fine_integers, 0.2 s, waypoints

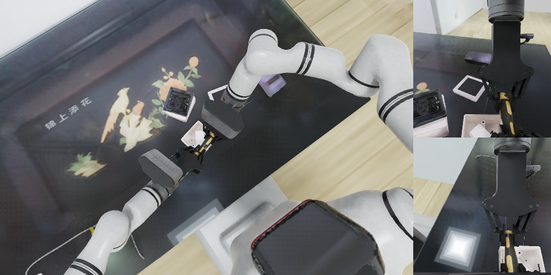R 315 -39 106, -12 46 -88, 97 26 0, 17. L 302 11 104, 19 -77 -61, -97 -24 0, 15. Camera 209 52 841, 15 -11 -98, -58 -81 0
31465,-3902,10575,-16567,-21566,-4144,1737,30229,1077,10381,19060,-14910,9342,1458

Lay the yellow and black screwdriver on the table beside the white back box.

31438,-3925,10563,-16542,-21580,-4135,4528,30229,1077,10381,19057,-14902,9341,0
